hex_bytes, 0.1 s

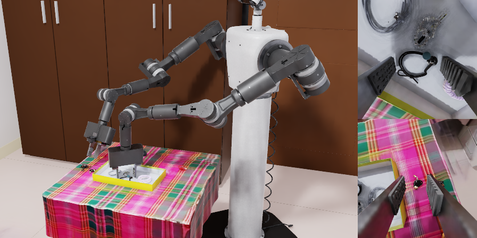R -389 796 1711, -29 85 -44, -83 0 56, 31. L -230 856 1627, -4 99 13, 94 0 33, 68. Camera 878, 0 34 94, 100 0 0

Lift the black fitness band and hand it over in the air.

8008008008008008009C3800800800800800800121
